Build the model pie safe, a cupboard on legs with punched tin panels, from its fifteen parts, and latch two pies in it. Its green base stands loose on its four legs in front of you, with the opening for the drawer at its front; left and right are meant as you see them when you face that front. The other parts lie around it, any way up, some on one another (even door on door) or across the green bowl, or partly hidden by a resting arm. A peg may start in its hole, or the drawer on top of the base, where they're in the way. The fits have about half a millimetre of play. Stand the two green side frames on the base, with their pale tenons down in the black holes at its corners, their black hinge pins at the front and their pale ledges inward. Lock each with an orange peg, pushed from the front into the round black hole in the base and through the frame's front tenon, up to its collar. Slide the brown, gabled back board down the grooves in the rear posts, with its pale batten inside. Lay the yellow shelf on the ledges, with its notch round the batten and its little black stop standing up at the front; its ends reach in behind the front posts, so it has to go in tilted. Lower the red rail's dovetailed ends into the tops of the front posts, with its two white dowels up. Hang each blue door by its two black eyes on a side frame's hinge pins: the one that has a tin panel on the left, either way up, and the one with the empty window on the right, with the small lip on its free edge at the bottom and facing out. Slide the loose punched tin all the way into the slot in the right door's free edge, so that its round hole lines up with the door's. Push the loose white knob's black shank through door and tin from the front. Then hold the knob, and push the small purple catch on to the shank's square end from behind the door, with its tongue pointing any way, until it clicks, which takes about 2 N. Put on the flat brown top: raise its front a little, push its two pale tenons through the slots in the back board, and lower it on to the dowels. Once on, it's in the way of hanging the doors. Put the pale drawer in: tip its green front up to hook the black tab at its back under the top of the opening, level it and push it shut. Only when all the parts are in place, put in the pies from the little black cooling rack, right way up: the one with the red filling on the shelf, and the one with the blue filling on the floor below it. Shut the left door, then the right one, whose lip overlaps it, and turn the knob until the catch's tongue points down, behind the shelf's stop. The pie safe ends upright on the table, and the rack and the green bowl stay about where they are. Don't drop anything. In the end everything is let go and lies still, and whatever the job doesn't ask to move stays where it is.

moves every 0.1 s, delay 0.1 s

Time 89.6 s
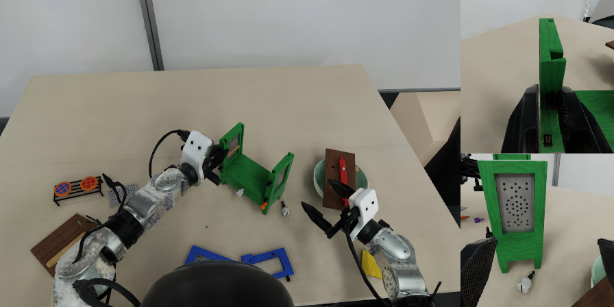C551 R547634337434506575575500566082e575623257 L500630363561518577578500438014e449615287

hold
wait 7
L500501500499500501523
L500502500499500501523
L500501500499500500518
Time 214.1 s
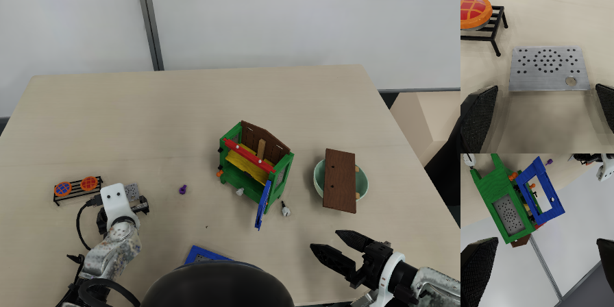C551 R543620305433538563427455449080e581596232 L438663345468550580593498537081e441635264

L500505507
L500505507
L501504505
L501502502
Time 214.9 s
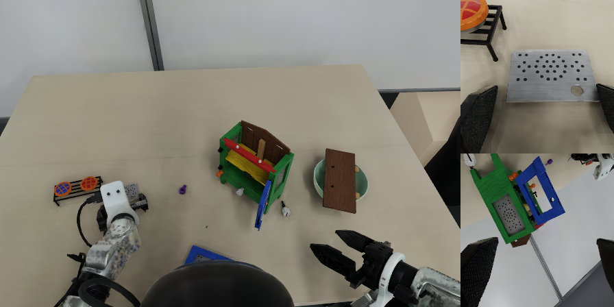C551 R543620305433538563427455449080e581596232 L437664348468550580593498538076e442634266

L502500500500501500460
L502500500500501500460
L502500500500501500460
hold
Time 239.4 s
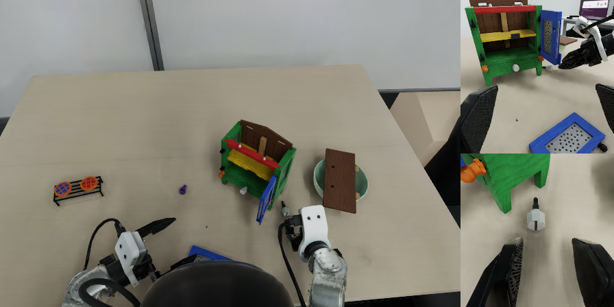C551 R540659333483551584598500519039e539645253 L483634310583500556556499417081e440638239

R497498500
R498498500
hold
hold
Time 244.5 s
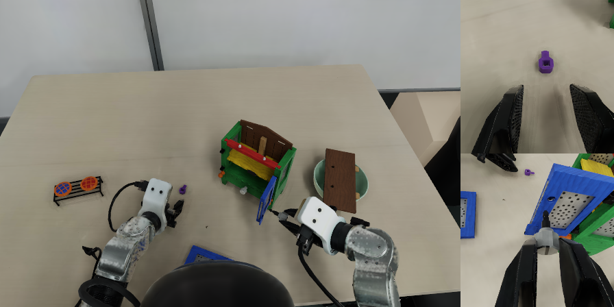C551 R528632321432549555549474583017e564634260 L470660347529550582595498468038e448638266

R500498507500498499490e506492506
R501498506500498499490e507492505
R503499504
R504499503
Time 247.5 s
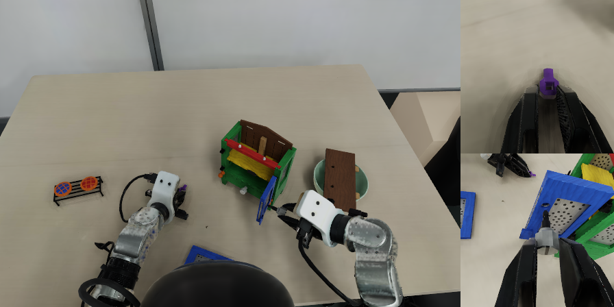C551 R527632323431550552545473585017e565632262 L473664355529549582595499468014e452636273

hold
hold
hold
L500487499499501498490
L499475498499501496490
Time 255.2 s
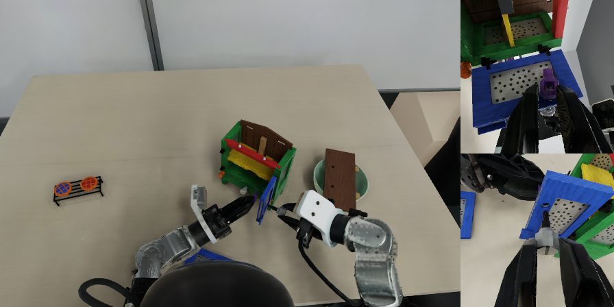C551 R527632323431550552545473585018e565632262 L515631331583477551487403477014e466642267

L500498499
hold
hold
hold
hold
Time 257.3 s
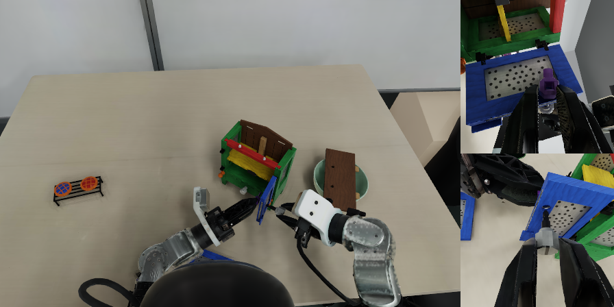C551 R527632323430549552545473585018e565632262 L516630330582476551487404477014e467642265

R499500501
R498500501 L502500499
R498500501 L502500499
R498500501 L502500499
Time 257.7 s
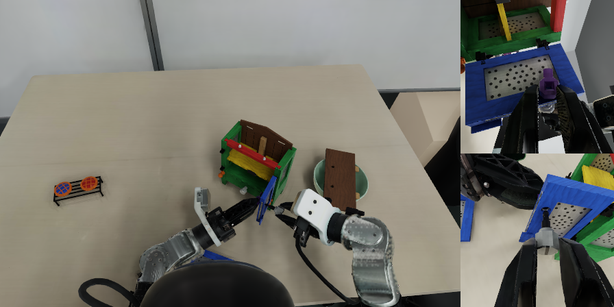C551 R526632323430549552545473585018e565632263 L517631330582476552487404477014e467642265

R498500501
R498500501 L501500499
R498500501
R498500501 L501499499
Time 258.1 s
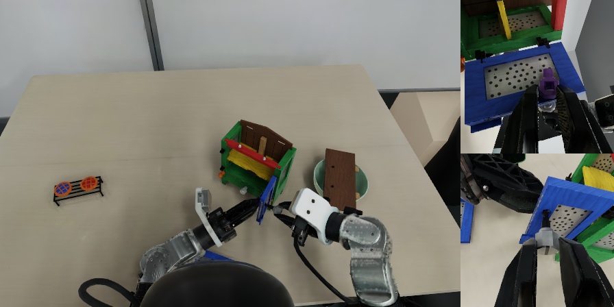C551 R526632324430549552545473585018e565632263 L517631329582476552487404477014e468643265

R498500501 L501499499
R498500501
R498500501
R498500501
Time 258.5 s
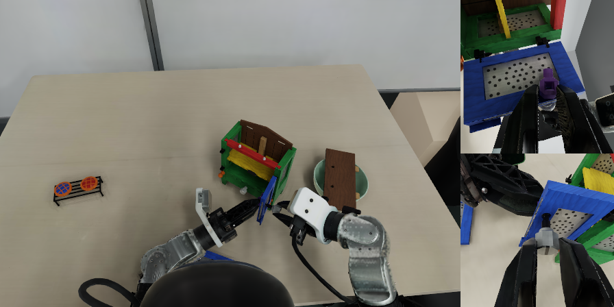C551 R525632324430549552545473585018e564632264 L518630329582476552487404477014e468643265

R498500501
R498500501
R499500501
R499500501
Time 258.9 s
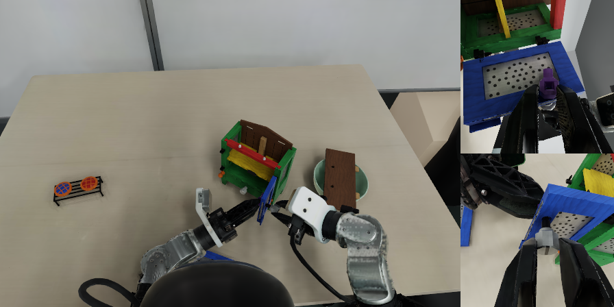C551 R524632324430550552545473585018e564632264 L518630329582476552487404477014e468643265

R498500502
R498500501
R498500501
R498500501
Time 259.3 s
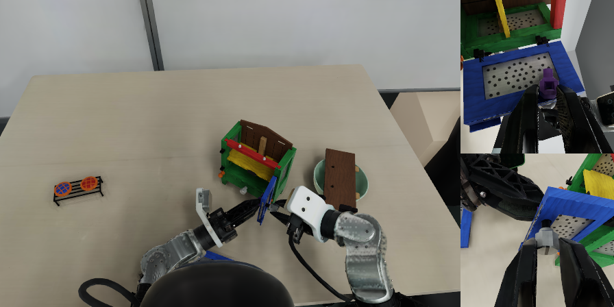C551 R524632325430549552545473585018e564632265 L518630329582476552487404477014e468643265

R498500501
R498500501
R498500501
R498500501
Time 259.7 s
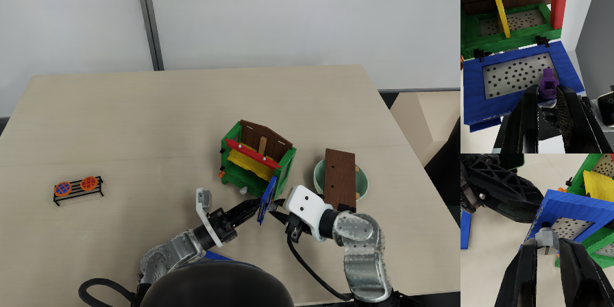C551 R523632325430550552545473585018e564632265 L518630329582476552487404477014e468643265

R498500501
R497500501
R497500501
R497501501
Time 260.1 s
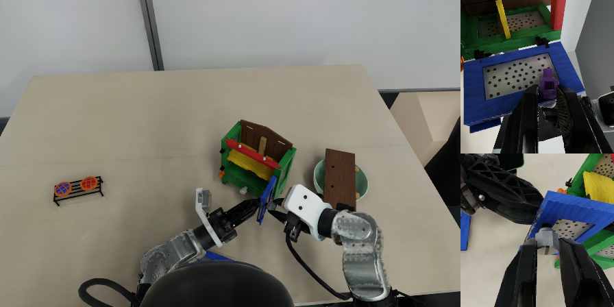C551 R523632325431550552545473585018e563632266 L517630329582476552487404477014e468643265

R498501501
R498500501
R498500501 L501500500
R498500501
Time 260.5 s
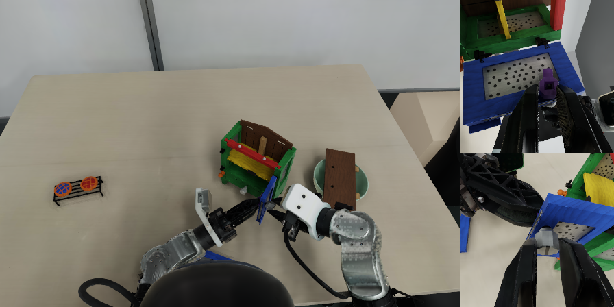C551 R522632326431549552545473585018e563632266 L517630329582476552487404477014e468643265

R498501501 L502501499
L502500499
L503500499
L503500498
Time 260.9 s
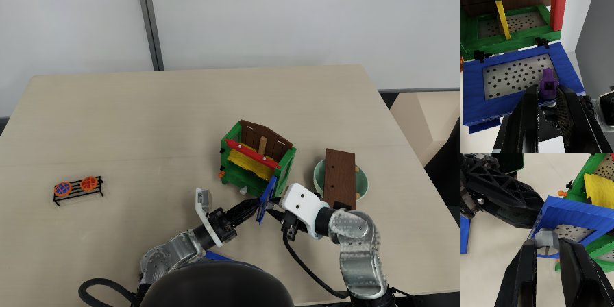C551 R522632326430549552545473585018e563632266 L517630329582476552486404477014e468643265

L503500498
L503500498
L503500498
L503500498
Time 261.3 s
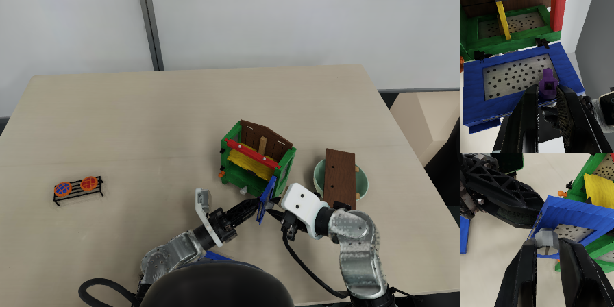C551 R522632326430549552545473585018e563632267 L517630330581476553487404477014e468643264

L503500498
L503500498
L502501498
L502500498
L502500498
L500500499
L498500500500500500490
R499500499500500500523 L498500500500500500523
R499500499500500500523 L498500500500500500523
R500500499500500500517 L497500502500499500518
L494500505
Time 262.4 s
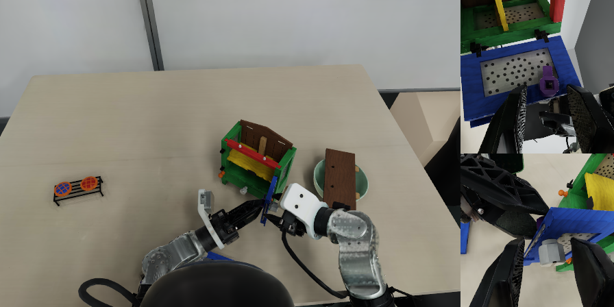C551 R521632326431550552545474585038e563632267 L519630328583476550486404477034e468643264

L495500505
L496501503
L497500502
R504497498 L500500501
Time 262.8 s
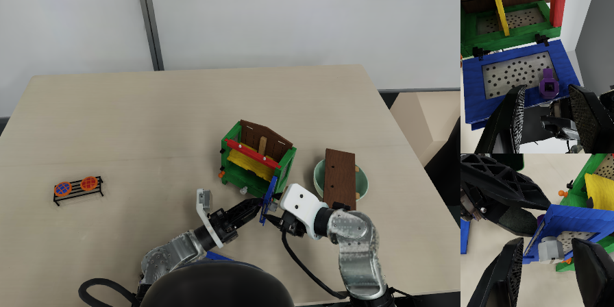C551 R521632326431549552545473585039e563632266 L518630329582476552487404477036e468643264

R507496497 L501500500
R510493493
R511492491
R512490489 L503500499
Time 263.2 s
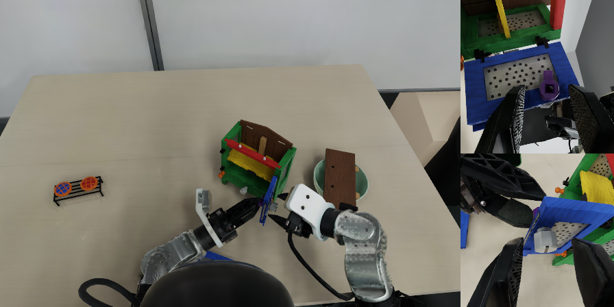C551 R525630325432550553545472585039e564631265 L518630329582476552487404477036e468643264

R512490489 L504500498500502500500
R507493492 L503500498
R506494493 L504500498500503500500
R506494493 L504500498
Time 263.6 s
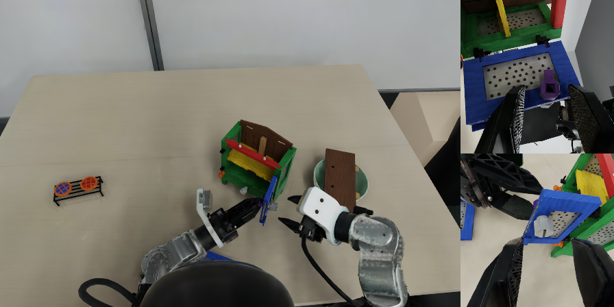C551 R528627322431550553545472585039e567630263 L518630329582476552486404477036e468643265

R507494493 L504500498500503500500
R505496495e509493494 L503500498
R502498497e508494495 L504500497500503501500
R499500498 L504499497501504500500
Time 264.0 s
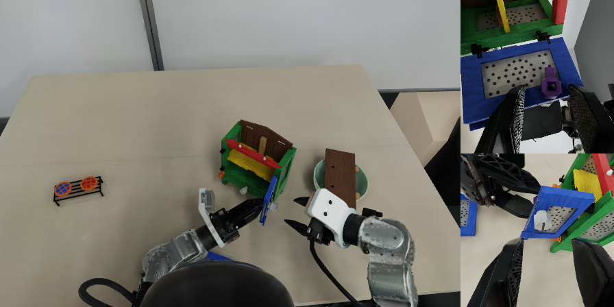C551 R531626320432550553545472585039e568629262 L519631329583476550486404478036e468642265

L505499497501505500500
L506500497500505500500
L505501497500504501500
L505500497500504501500
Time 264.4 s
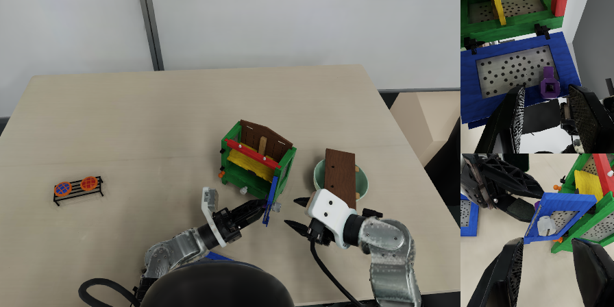C551 R531626320431550553545473585039e569628262 L521630328586476546484404478036e468642267

L504499497501503500500
L504500498500503500500
L502500499
hold
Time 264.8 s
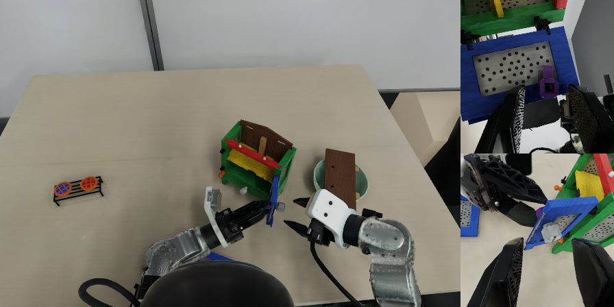C551 R530626320431549553545473585039e569628261 L522630327587475543483404479036e468641268

hold
hold
hold
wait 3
R506511492500500500528 L495500500
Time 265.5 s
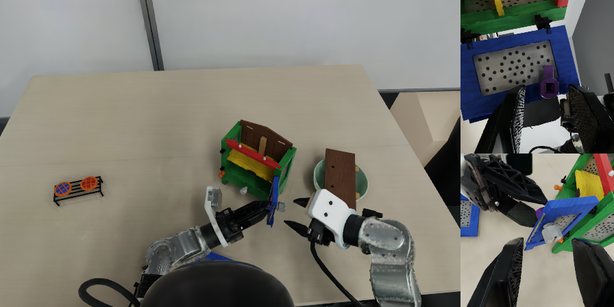C551 R530626320431550553545473585039e569629260 L522630327587476542483404479036e468641268

R511523484499500500528 L490499499
R510520484500499500515 L490498498
R499518485498497499516 L487500499501499500500
R491523483494496499515 L483503499501499501500
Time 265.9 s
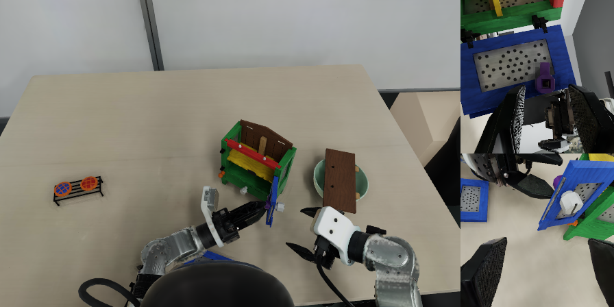C551 R533633315430551551545476586070e569631253 L520630326588476541484404479036e466641268

R488526482492496499508 L483503499501499501500
R482525482492496498500e499501489 L485502498504500503500
R476525483491495498500e499501493 L487502498507500506500
R476524483491495499500 L489503498508500507500
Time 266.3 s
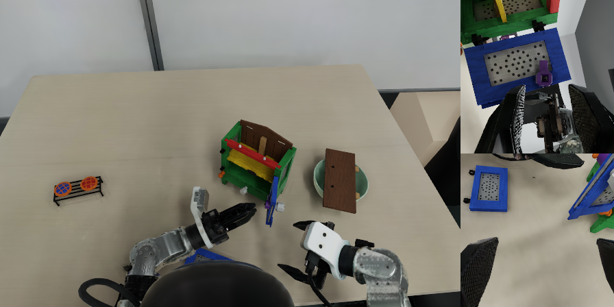C551 R529642309429556543541483590080e568633249 L515631326589478541487404475036e462641268

R473524485491496499500 L490504497510501509506
R470524485491496499500 L488505496511501511506
R471521487492496499500 L488505497511500511500
R470521489493497499500 L489503496512501510500
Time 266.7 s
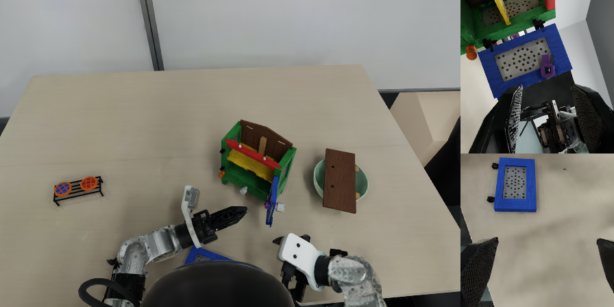C551 R520650303428561532536493593080e567634249 L511632325591483537497407464041e457640268

R467522491494497499500 L488505496512500511500
R469520492495497499500 L488506497511500510500
R481514495497498499500 L486505496513500512506
R492507497 L483507495515500514506
